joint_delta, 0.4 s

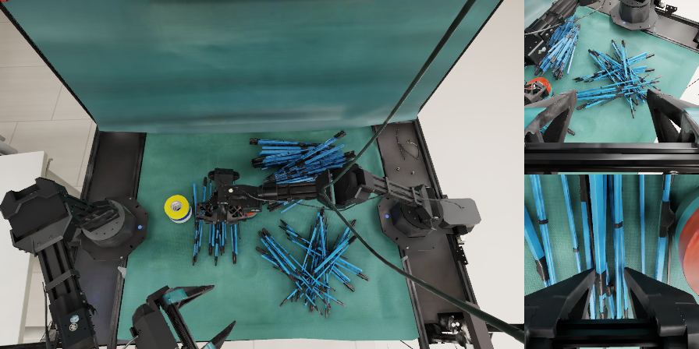R joints -2 55 -45 1 70 89, 11 140 28, -1 16 -99, -1 -99 -16, 24. L joints -60 12 -16 64 94 -88, -258 96 365, 49 -76 -43, -84 -54 1, 70. Camera -287 19 980, 43 -2 -90, -4 -100 0

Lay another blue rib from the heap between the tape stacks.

R500500500500501500513 L500500500500500500501
